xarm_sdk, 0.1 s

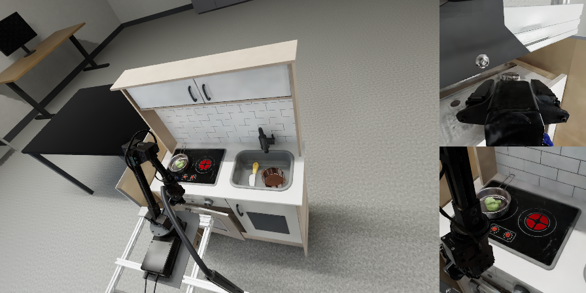R 139 81 -21, 17 66 -73, 6 73 68, 55. Camera -218 -495 766, 58 38 -72, 22 -92 -32
arm.set_servo_cartesian([139.0, 80.5, -20.7, 137.1, 4.8, 170.9])
arm.set_gripper_position(833)

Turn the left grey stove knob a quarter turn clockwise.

arm.set_servo_cartesian([141.1, 79.2, 12.9, 144.6, 7.5, 173.4])
arm.set_gripper_position(850)
